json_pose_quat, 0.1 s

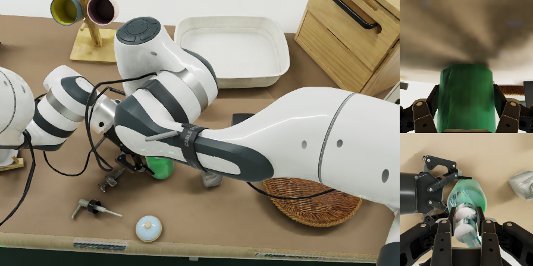R 391 95 156, 2 -1 -100, -31 -95 0, 32. L 391 96 32, -39 -75 -53, 89 -46 0, 70. Camera -3 1 851, 52 -1 -86, 4 -100 4
{"right": {"position": [0.391, 0.095, 0.156], "rotation": [0.002, 0.987, -0.160, 0.009], "gripper": 0.032}, "left": {"position": [0.391, 0.096, 0.032], "rotation": [0.251, 0.746, 0.457, -0.414], "gripper": 0.070}}

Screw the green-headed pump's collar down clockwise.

{"right": {"position": [0.390, 0.093, 0.154], "rotation": [-0.001, 0.933, -0.360, 0.004], "gripper": 0.000}, "left": {"rotation": [0.252, 0.747, 0.456, -0.413], "gripper": 0.030}}
